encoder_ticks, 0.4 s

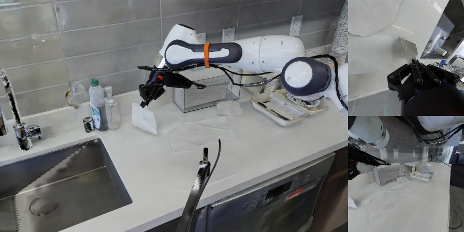R joints 14 58 37 -55 -8 124 5, 666 535 134, 1 48 -88, -48 77 42, 9. Camera -394 671 777, 81 -20 -55, -24 -97 0
2205,2704,2465,1417,1955,3457,2107,9

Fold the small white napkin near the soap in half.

2190,2685,2480,1401,1972,3447,2101,0
